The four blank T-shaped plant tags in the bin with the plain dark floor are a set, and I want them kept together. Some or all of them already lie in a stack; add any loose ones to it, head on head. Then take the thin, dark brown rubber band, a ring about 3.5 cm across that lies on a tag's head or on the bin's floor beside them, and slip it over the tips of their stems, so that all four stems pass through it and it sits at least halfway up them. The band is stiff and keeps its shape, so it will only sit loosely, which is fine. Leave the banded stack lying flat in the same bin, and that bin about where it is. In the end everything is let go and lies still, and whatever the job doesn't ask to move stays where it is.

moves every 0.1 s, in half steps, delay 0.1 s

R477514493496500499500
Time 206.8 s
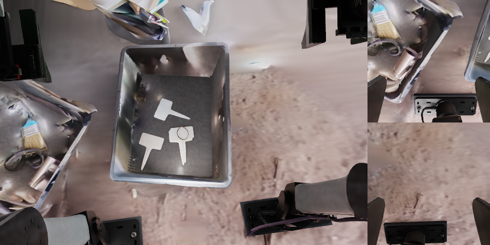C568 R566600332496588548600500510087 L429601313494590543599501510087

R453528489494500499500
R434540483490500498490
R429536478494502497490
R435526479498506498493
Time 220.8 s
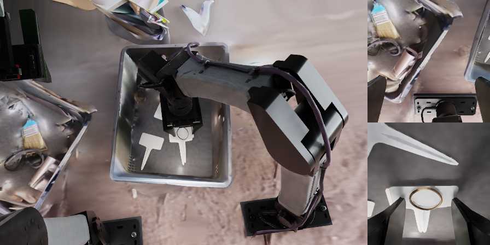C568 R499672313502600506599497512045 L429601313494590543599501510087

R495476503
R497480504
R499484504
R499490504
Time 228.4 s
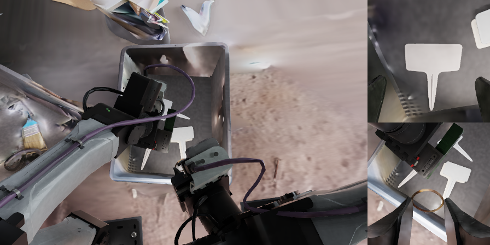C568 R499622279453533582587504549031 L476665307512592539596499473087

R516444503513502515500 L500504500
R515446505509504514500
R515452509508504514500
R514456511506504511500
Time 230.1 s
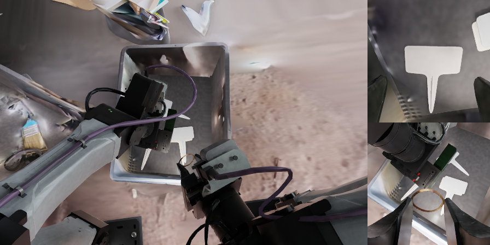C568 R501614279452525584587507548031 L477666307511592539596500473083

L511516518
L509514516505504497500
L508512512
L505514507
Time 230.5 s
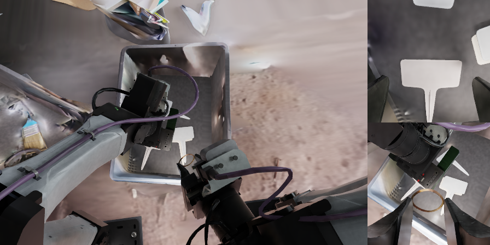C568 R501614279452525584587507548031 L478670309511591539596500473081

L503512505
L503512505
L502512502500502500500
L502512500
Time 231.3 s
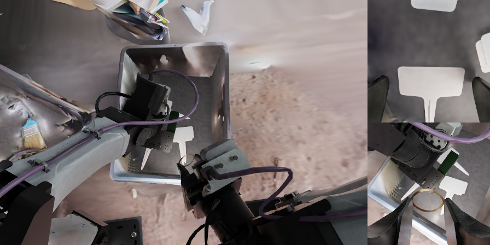C568 R501614279452525584587507548031 L478673309510591539596501473081

L502504500
L502504500
L502504500
L502504500
L502504500
L502504500500502502500
L500504500
L500504500500502502460
L500504500500502502460
L500504500500502502460
L500504498500502502460
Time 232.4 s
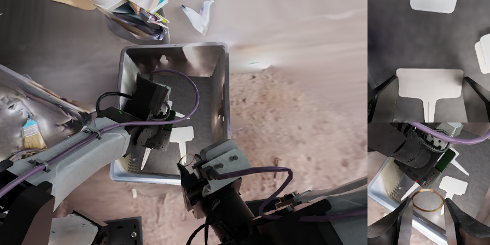C568 R501614279452525584587507548031 L478673310510591540596501473061

L500504498500502502460
L500504498498502502460
L504488499498498502490
L510474502498494500490
L529456508498482500490
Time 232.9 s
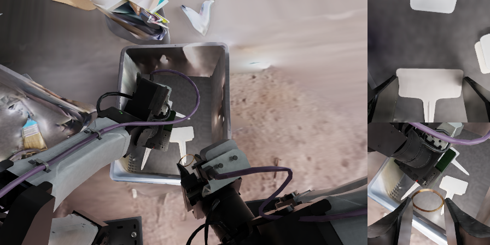C568 R501614279452525584587507548031 L478673309510591540596502473061

L546440513498470498490
L555436521500462498490
L546448515498460500490
L529462508496462501490
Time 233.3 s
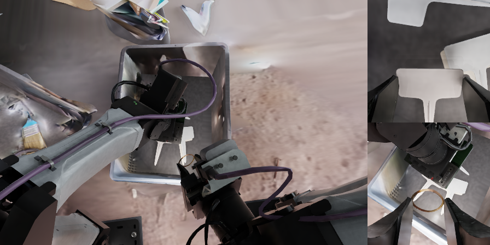C568 R501614279452525584587507548031 L487666312508591542598499481061

L520470504495466503490
L508474502497474504490
L507474503498478502490
L506474503498480502490
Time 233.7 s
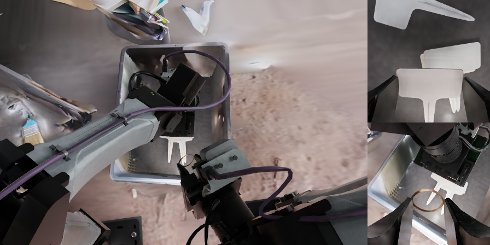C568 R501614279452525584587507548031 L492664313503591541600499495061

L509474506500482502490
L511474506500484502490
L511474506500484502490
L509472508500484502490
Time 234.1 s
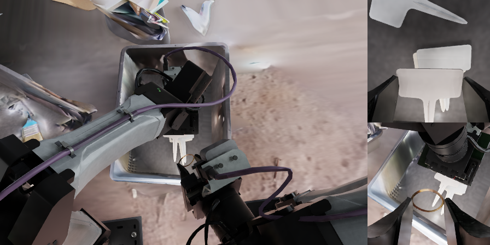C568 R501614279452525584587507548031 L494663313501591540600499500061

L507474507500486502490
L501478504501490504490
L498480502501492504490
L494482501499494504490
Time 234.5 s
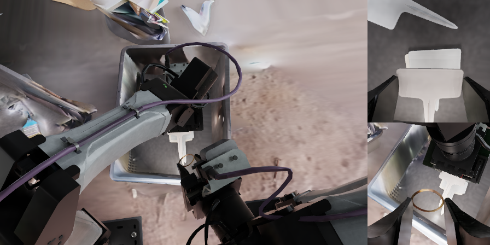C568 R501614279452525584587507548031 L497662314500591541600498505061

L493482503499494504490
L493482503
L495480505
L495484503
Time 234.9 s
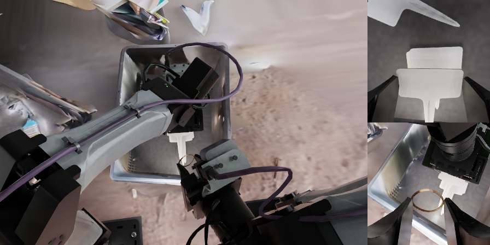C568 R501614279452525584587507548031 L496661315499591541600499506061

L496490501
L494496499
hold
hold
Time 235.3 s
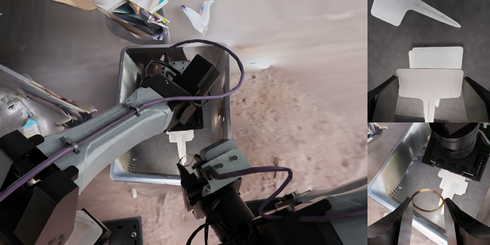C568 R501614279452525584587507548031 L496660314497592540600500507061

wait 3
L507510507503498496490
L512520511505496495490
L513536509505494497490
L513546509505494497490
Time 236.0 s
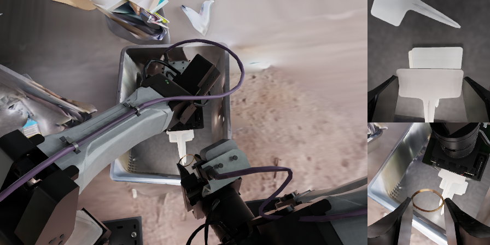C568 R501614279452525584587507548031 L496660315497591541600499509062

L507548503502494498490
L505546497
L507540497
L505538495500498500490
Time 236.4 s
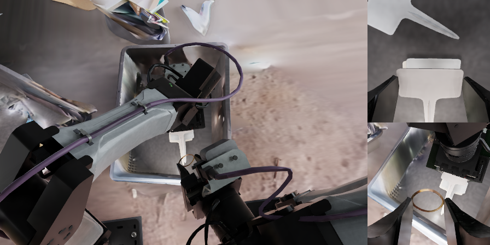C568 R501614279452525584587507548031 L497664316496591541599499512062

L505536495
L503532493
L500530490
L496532487498502502490
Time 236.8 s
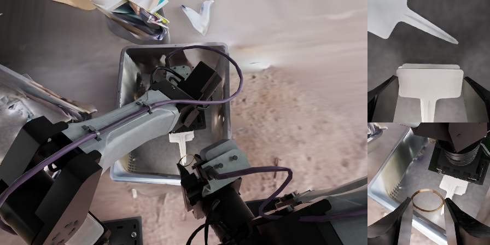C568 R501614279452525584587507548031 L498667317496591542599499513062

L494532487
L496528489
L498524489
L498522489
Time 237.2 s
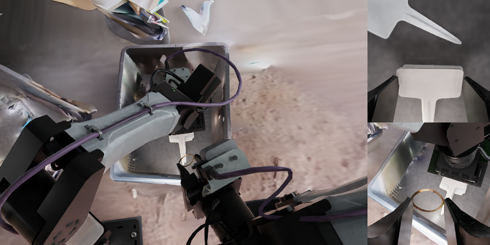C568 R501614279452525584587507548031 L497669316496591541599499513062

L498520489
L498522489
L500516492
L501510496
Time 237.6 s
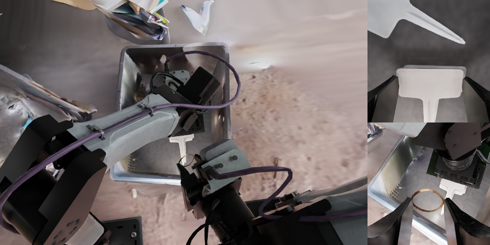C568 R501614279452525584587507548031 L497671315495591540599500513062

hold
hold
hold
hold
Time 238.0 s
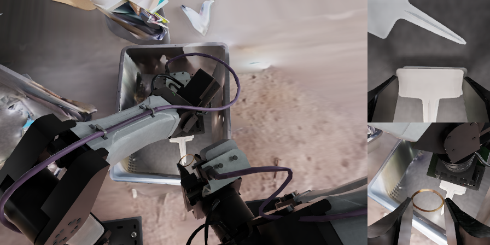C568 R501614279452525584587507548031 L497671315495591541599499512062

L500500498498500502515
L500500498498500502515
L500498498498500500513
hold
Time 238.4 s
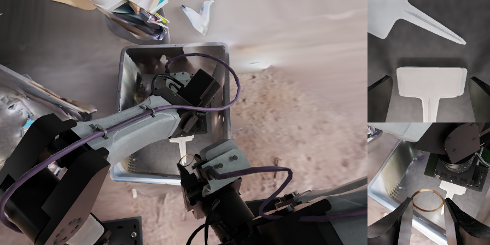C568 R501614279452525584587507548031 L497671315495591541599499512075

hold
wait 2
L500482502500494500508
L500466502500488498508
L496456509500474498508
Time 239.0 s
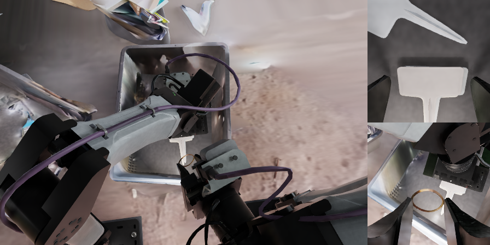C568 R501614279452525584587507548031 L497671315495591540599500513081

L491450517503464496500
L479460524503454496500
L468474526502446498500
L459484531502440498500
